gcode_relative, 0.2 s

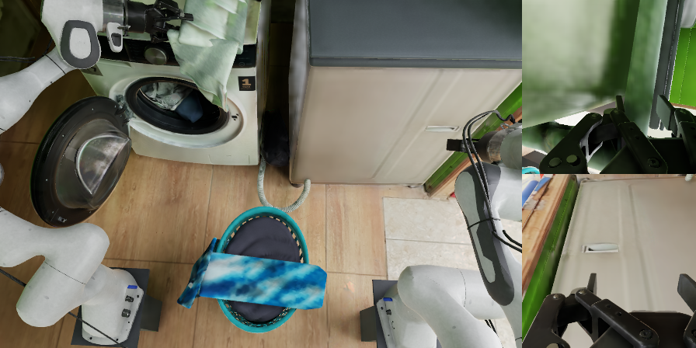R 353 -517 811, 52 0 -86, 1 100 1, 88. L 652 223 888, 26 -89 -38, 13 -36 93, 42. Camera -146 -19 1693, 41 2 -91, 5 -100 0

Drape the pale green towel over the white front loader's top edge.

T2 G91 G1 X-1.4 Y21.7 Z4.9
